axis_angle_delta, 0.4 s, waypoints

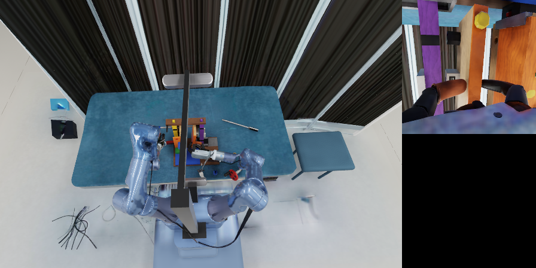R 403 -8 129, 95 28 -17, -28 96 -1, 18, tips 5 105 100, -8 124 134, -13 79 74, -29 85 66, -47 88 59. L 462 219 232, 88 18 44, 41 15 -90, 15, tips -3 104 107, 14 122 133, 23 76 91, 36 82 75, 55 87 71. Camera -157 -29 1265, 47 -2 -88, -5 -100 -1

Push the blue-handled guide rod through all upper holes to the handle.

right position: 0.8 0.0 -0.6; rotation: -0.07 1.00 -0.03 2.3; gripper: 0.0; thumb: 0.0 0.0 0.0; index: 0.0 0.0 0.0; ring: 0.0 0.0 0.0; little: 0.0 0.0 0.0
left position: -0.1 -0.8 -0.2; rotation: -0.24 0.27 -0.93 1.4; gripper: 0.0; thumb: 0.0 0.0 0.1; ring: 0.0 0.0 0.0
